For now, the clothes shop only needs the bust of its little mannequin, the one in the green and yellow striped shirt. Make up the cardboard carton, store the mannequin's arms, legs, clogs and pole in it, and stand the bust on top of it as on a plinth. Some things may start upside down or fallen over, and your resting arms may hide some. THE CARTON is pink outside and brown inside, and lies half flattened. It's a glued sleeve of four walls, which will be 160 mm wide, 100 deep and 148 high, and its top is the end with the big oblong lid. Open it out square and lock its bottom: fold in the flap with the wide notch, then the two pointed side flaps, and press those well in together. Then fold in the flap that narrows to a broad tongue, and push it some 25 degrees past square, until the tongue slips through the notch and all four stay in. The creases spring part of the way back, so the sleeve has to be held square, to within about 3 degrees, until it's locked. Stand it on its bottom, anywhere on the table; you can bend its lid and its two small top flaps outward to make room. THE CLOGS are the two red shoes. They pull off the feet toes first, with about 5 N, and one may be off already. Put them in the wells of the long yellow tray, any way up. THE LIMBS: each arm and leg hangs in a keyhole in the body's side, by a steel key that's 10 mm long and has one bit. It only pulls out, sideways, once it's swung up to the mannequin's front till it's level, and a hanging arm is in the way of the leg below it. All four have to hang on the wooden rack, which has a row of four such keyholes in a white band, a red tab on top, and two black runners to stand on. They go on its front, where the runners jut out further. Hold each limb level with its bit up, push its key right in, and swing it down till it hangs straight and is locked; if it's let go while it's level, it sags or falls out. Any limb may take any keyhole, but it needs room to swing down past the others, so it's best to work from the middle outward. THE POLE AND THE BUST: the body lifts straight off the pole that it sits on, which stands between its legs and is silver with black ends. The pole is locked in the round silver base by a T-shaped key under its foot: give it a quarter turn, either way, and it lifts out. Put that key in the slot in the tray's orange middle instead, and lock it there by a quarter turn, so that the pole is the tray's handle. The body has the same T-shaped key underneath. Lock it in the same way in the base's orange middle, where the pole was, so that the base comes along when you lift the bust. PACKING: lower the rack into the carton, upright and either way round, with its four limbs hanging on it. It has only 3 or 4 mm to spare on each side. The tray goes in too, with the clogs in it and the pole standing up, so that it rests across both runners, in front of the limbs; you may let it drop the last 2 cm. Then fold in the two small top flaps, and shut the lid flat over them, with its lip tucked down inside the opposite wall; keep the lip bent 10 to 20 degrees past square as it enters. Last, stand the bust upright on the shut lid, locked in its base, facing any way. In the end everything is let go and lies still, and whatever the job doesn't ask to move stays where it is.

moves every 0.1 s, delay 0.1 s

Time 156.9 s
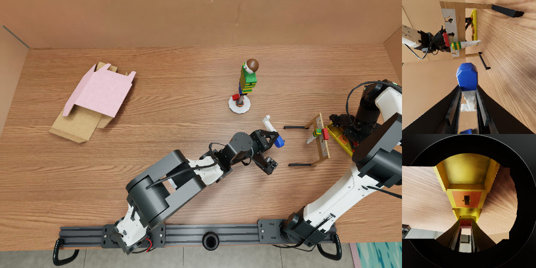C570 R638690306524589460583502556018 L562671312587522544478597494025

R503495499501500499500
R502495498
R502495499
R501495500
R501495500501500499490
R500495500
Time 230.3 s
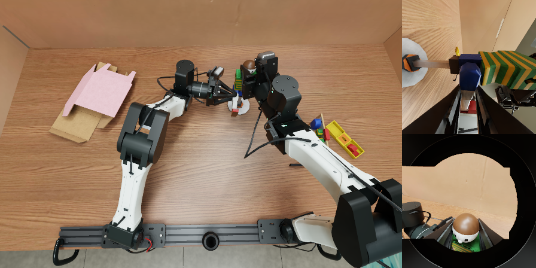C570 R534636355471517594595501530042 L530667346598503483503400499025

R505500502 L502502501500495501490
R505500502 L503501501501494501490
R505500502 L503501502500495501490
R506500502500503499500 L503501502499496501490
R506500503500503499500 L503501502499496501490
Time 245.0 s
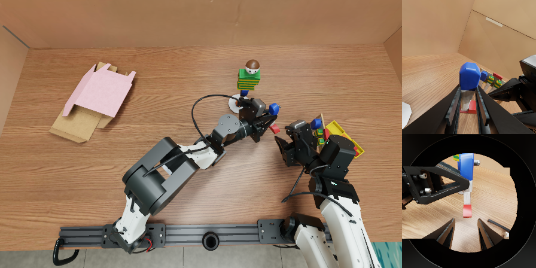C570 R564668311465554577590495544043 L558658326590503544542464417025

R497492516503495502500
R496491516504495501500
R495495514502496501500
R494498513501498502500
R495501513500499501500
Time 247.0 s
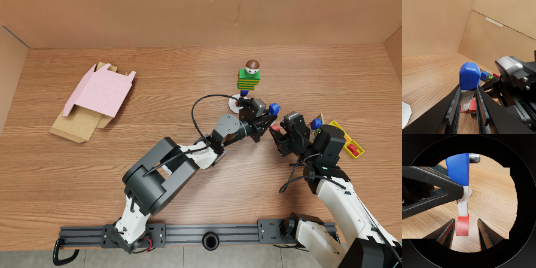C570 R562671319461551576588496548043 L558658326590503544542464417025

R498503499
hold
hold
hold
hold
R500500500500500500468
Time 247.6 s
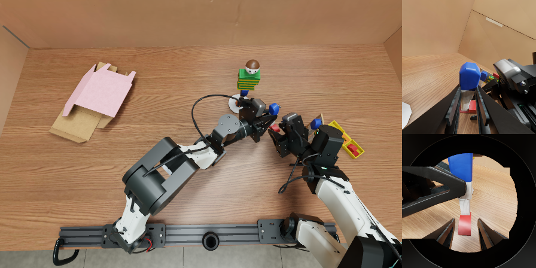C570 R561672319460552576588497548043 L558658326590503544542464417025

R500500500500500500468
R500500500500500500486
R501500500500501500493
R501500500500501500493
R501500500500500499493
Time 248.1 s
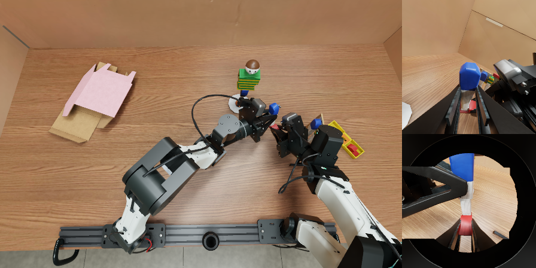C570 R561672319460552576588498548019 L558658326590503544542464417025

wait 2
R501500500500500499504
hold
R502499498500500500490 L497502503500498500490
R503499496 L494504507500496501490
R503499494499501500504 L492506510499495502490
R502499492 L490508513499494503490
R502499492 L488509515500492503490
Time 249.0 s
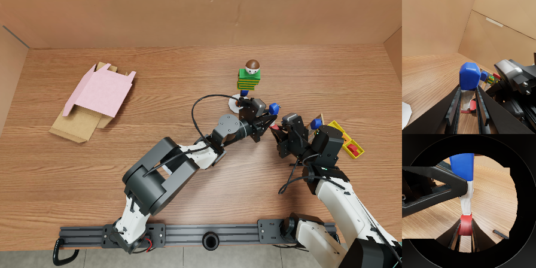C570 R561672318461553575588498547018 L558658326590503544542464417025

R502499492 L487509517500491503490
R502499492 L485510519500490503490
R501499492 L484511520500490504490
R501499493 L484512520500490504490
R501496495501499501500 L486513517500492504490
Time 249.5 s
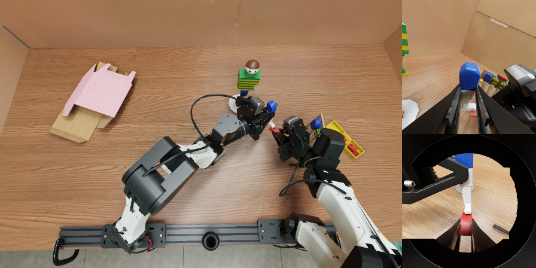C570 R562673316461554575588499547018 L555659329586504550548464420025

R501495496 L489513512500494504490
R501495497 L491513509499496504490
R501495499 L492513508499497504490
R500496499 L493513507499498503490
R500496499 L493511506499498503490
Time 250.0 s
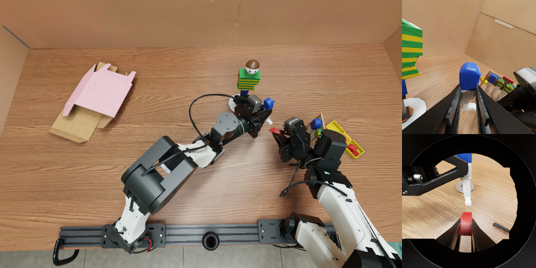C570 R562673315461554574588499547018 L554659331585504553551465421025

R500496499 L494512506499498503490
R500496499 L495511504499498503490
R500498499 L497510502
L498510500
L499509500
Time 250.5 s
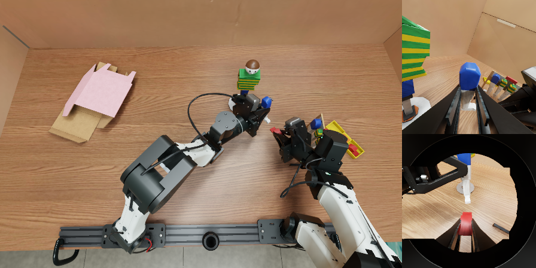C570 R562672315460553575588499548018 L553659332584505555553466422025

L499509500
L499509500
L499508499
L499508499499500501504
L500508499499500501490
L500506499499500501493
L500502499499501500493
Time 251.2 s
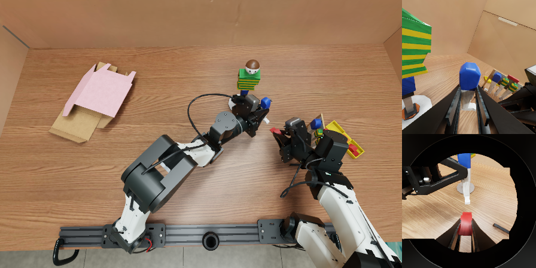C570 R562672315460553575588499548018 L552662333583507555554466423025

L500500499500501500493
hold
R506478504498499497500
R512456507497499493500
R525430521501497490500
R535422530504495489500
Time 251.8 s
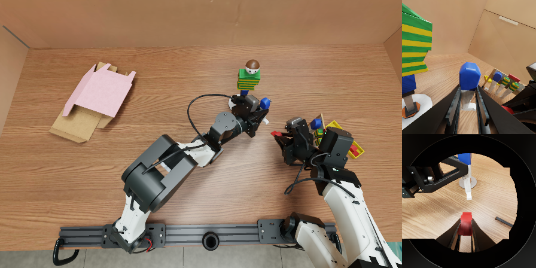C570 R565665313460562568588503548018 L552662333583507555554466423025

R540442527503495491500
R538462522502493494500
R536472517502493495500
R523478514504493496500
R525482514505493497500
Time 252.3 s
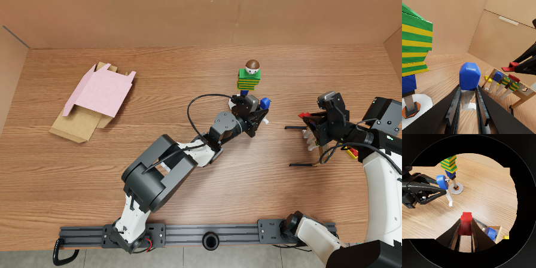C570 R581649320463566565587499550018 L552662333583507555554466423025

R531486512503494499500
R540488515503495499500
R528489513504495498500
R528493512505494498500
R532496511505495499500
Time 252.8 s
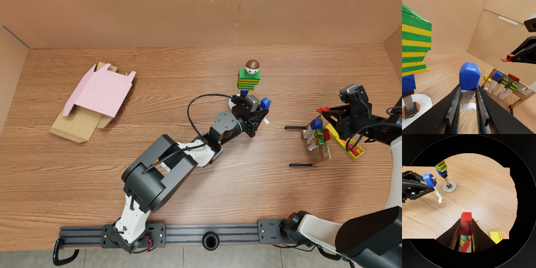C570 R593647322461567563585501552018 L552662332584507554553466423025

R542500513505496500500
R530500511504496500500
R528503511505495499500
R531506510505496499500
R539511510504497500500
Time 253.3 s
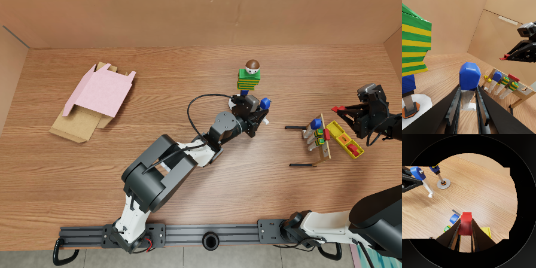C570 R608650324460565564584500554018 L552662332584507554553466423025

R529509508503497500500
R526512508505496499500
R527516508506497499500
R534522508505498499500
R527519507504498500500
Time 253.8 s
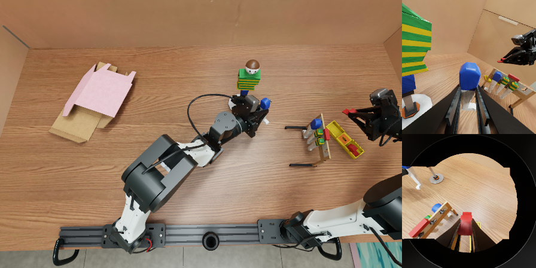C570 R620658324458564564584501554018 L552662332584507554553466423025

R522522506505497499500
R520526505505497499500
R520532503504498500500
R516530502
R508526500
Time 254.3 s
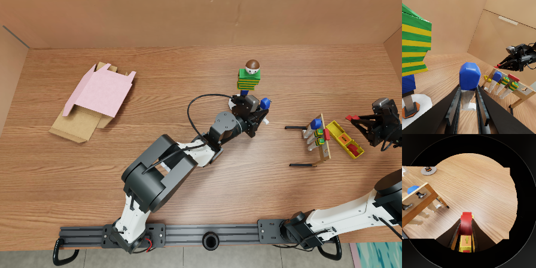C570 R628669323458563565584499555018 L552662332584507554553466423025

R502524499502499502500
R499525497500499503500
R498524497500499504500
R499521498500499504500
R499518499500499503500
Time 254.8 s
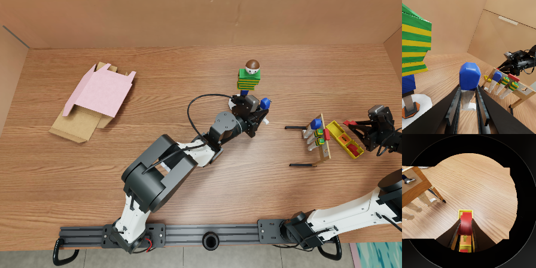C570 R629676322457562566583499555018 L552662332584507554553466423025

R499517500
R499517500
R499517499500500503500
R498517499500500503500
R498514499500500503500
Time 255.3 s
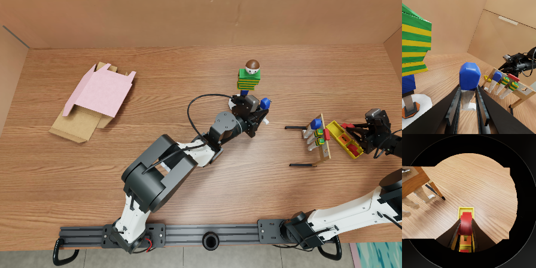C570 R629679321457562566583498555018 L552662332584507554553466423025

R498511500500499503500
R499509501500499503500
R499509502500500503500
R500507502
R499507502500500503500
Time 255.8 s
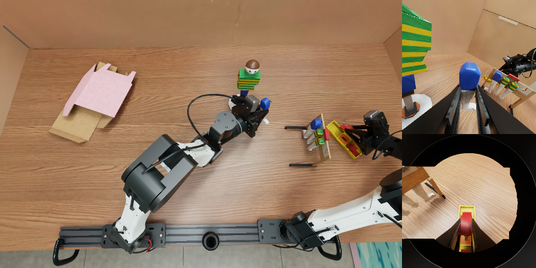C570 R629680321457562565583499556018 L552662332584507554553466423025

R499506502
R500503502
R501500502
R501499502
hold
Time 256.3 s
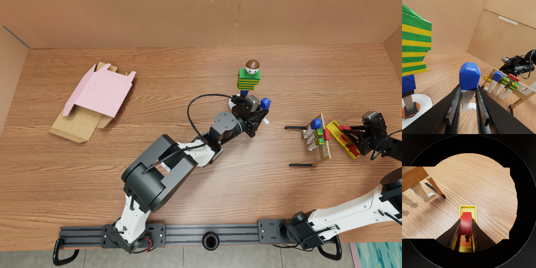C570 R628682321455561565583501556018 L552662332584507554553466423025

hold
hold
R499504502
R497508504500499500500
R495511503
R493514502499498502500
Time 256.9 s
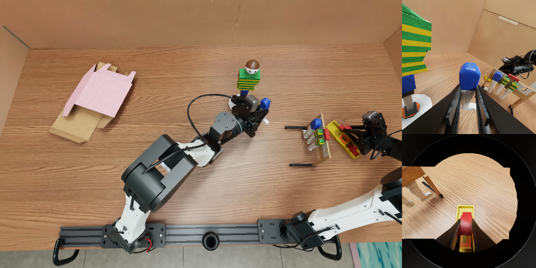C570 R630684322457561566583499556018 L552662332584507554553466423025

R491514502498499503500
R490514503498499503500
R489511503498499503500
R488509503497500503500
R488506504498500502500
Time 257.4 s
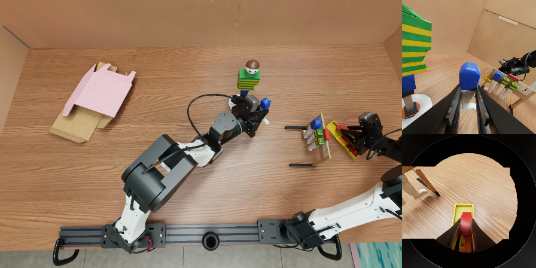C570 R629687323456561566583499556018 L552662332584507554553466423025

R488504504498500502500
R488502504
R489501504
R491502503
R493503501499499501500
